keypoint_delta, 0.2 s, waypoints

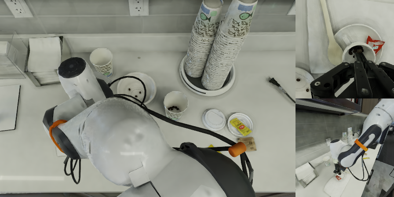R -192 837 336, 0 100 0, -98 0 -21, 5. Camera 893, -1 89 45, 100 1 0

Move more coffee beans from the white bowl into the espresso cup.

R503494495494500500505500503
